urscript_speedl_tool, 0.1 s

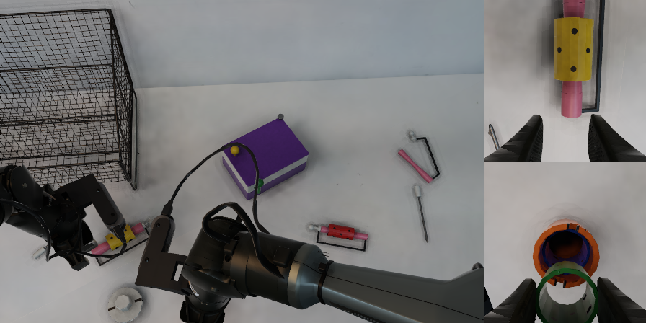R -53 658 150, -14 99 3, 21 0 98, 36. L -256 713 263, 15 98 9, 53 0 -85, 26. Camera 783, 0 87 49, 100 0 0

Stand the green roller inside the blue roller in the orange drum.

speedl(in_tool([0.050, 0.001, 0.042, 0.00, 0.00, 0.00]), a=5) # right
rq_move(178) # right
speedl(in_tool([0.000, 0.000, 0.000, 0.00, 0.00, 0.00]), a=5) # left
rq_move(192) # left
